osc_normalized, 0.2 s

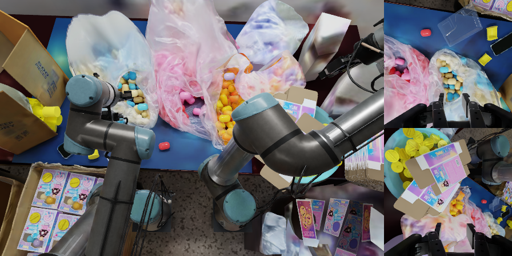R 398 -444 450, -1 48 -88, -39 81 45, 46. L 346 261 380, 42 2 -91, -9 100 -2, 34. Camera -103 0 1209, 38 0 -93, 0 -100 0

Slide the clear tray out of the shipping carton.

[-0.010, -0.054, -0.041, 0.023, 0.033, 0.044, -0.05, -0.021, 0.026, -0.032, -0.007, 0.014, 0.018, 0.23]
